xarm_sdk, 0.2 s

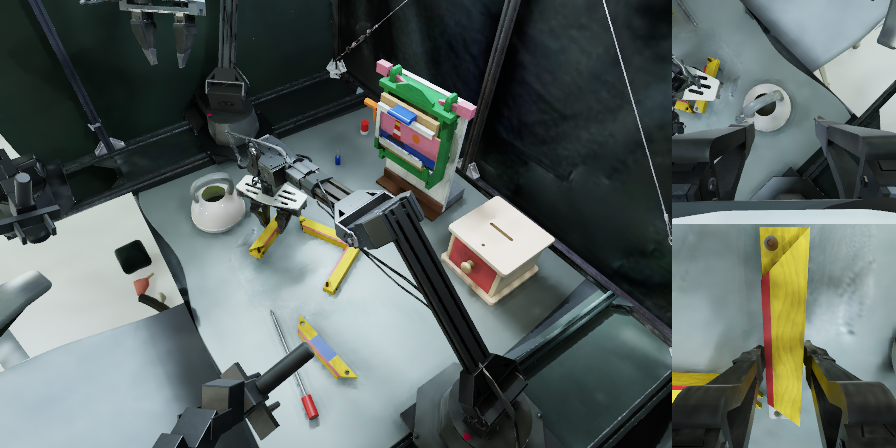R -78 85 38, -1 0 -100, -51 86 0, 26. L -149 301 362, -33 -34 -88, -71 71 -1, 48. Camera -311 -529 794, 35 55 -76, 84 -55 -1
right.set_servo_cartesian([-78.4, 84.9, 38.0, 180.0, -0.4, -149.5])
right.set_gripper_position(356)
left.set_servo_cartesian([-149.4, 301.5, 361.9, -179.6, -28.4, -135.3])
left.set_gripper_position(656)

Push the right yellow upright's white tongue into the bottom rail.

right.set_servo_cartesian([-74.3, 87.2, 38.2, 179.9, -0.3, -150.2])
right.set_gripper_position(0)
left.set_servo_cartesian([-149.4, 301.5, 361.9, -179.5, -28.3, -135.2])
left.set_gripper_position(655)
